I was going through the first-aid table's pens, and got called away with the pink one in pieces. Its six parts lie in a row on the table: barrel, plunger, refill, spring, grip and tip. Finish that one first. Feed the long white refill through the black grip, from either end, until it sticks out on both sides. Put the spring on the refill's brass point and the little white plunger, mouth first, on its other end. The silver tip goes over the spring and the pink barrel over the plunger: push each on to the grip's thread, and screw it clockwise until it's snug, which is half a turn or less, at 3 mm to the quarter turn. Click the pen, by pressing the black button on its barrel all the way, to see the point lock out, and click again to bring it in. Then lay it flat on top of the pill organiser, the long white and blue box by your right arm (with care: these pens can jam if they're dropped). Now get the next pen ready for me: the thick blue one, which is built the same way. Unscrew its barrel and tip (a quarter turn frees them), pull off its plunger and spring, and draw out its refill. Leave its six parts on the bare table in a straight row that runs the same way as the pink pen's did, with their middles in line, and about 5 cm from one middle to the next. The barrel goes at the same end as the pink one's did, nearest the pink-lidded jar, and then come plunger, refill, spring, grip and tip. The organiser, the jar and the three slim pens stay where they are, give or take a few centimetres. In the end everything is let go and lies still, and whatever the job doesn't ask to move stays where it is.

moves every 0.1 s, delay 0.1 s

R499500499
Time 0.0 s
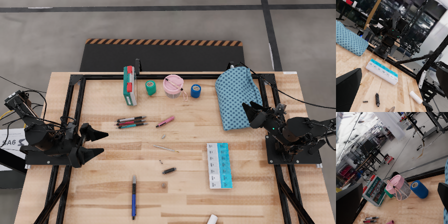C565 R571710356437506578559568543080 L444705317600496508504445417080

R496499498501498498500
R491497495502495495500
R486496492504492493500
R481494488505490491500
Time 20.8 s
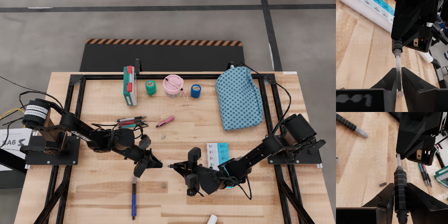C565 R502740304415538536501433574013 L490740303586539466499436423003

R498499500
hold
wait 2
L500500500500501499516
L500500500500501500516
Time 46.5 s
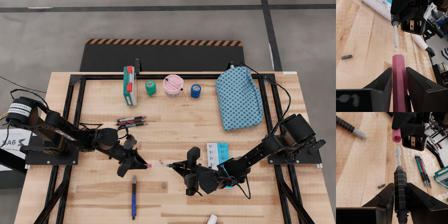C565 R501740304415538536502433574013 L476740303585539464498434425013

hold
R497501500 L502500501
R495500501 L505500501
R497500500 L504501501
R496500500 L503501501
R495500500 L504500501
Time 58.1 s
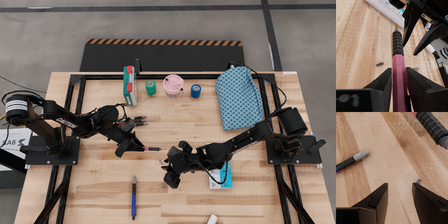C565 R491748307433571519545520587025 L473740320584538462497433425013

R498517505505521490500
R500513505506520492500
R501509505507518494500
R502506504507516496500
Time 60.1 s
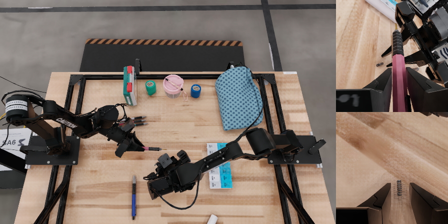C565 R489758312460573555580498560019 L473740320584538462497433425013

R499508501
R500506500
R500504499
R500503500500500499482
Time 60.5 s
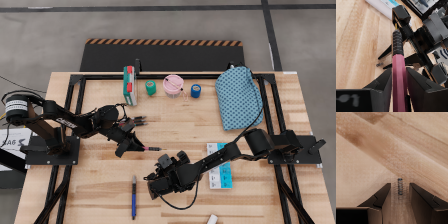C565 R489761312460573555580499560019 L473740320584538462497433425013

R500500500500500499482
R500499500499500500492
R500500499
hold
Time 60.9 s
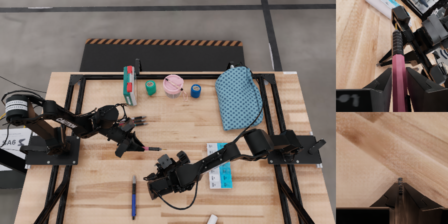C565 R489761312460574555580498560004 L473740320584538462497433425013

hold
R500494501
R501489500
R500485500
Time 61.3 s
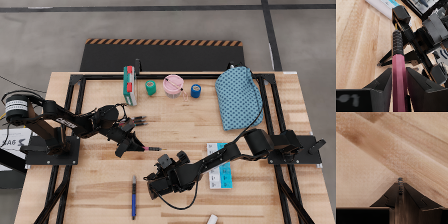C565 R489759312461574555580498560004 L473740320584538462497433425013

R499483500
R500487500
R500493500
hold
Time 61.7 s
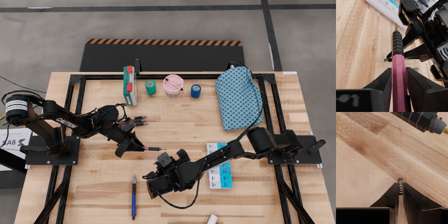C565 R489754312461574555580498560004 L473740320584538462497433425013

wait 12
R500500500501499499497
R500498500502497499497
R501496501503494498497
R503495502505491497497
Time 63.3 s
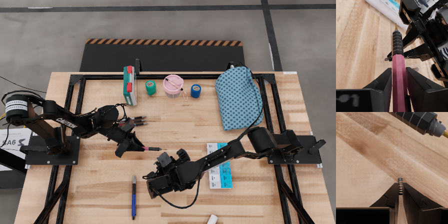C565 R489754312460573554578496563004 L473740320584538462497433425013

R503493502506489497497
R505494503508487496497
R505492503509485495497
R507491504511484495497
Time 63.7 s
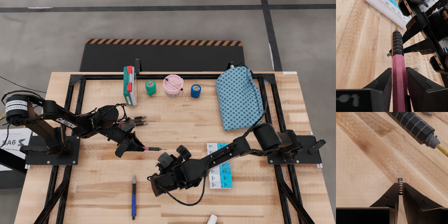C565 R491751313454571553565486575004 L473740320584538462497433425013

R507489505512483495497
R509490505513482494497
R511491505514482494497
R512491506514483494497
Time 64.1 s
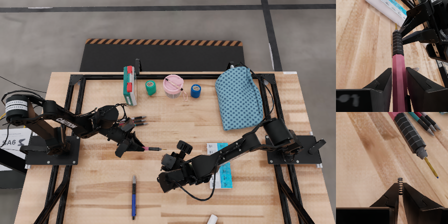C565 R494746315445566552542469585004 L473740320584538462497433425013

R512490506514484494497
R512491508515485495497
R512492506515486495497
R512492506514487495497
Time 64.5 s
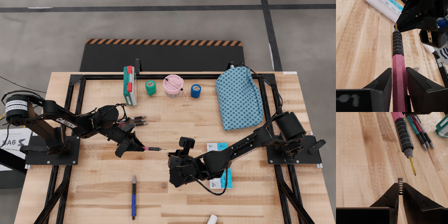C565 R498742317438560551520450584004 L473740320584538462497433425013

R511492506512489496497
R510494505510490497497
R508495504509492497497
R507497504507495498497
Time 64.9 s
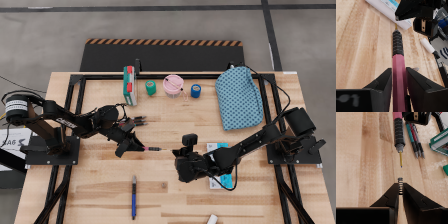C565 R502739319434556549506438578004 L473740320584538462497433425013

R504498501504497499497
R502500501
hold
hold
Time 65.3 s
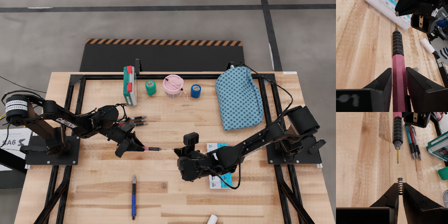C565 R503739320433555550503435576004 L473740320584538462497433425013

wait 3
R497502501
R490502500
R488503502
R492501501
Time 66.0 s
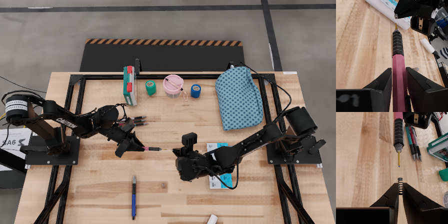C565 R500740320433555550503435576004 L473740320584538462497433425013

R497500500
hold
hold
hold
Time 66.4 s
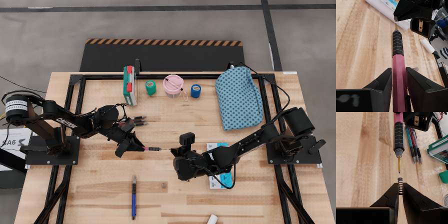C565 R500740320433555550503435576004 L473740320584538462497433425013

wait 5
R498501501
R495501500
R495500500
R495500500
R497500501
